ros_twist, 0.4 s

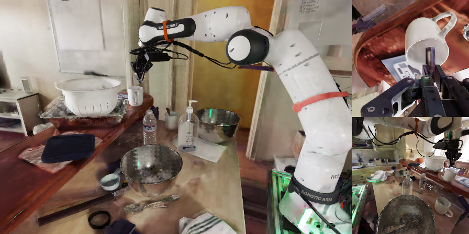R 807 -254 320, 40 -10 -91, 34 94 4, 13. Camera 211 644 528, 35 -86 -38, -92 -39 3

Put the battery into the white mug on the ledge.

twist: {linear: {x: 0.002, y: -0.001, z: -0.020}, angular: {x: 0.00, y: 0.00, z: 0.01}}
gripper: {position: 0.000}
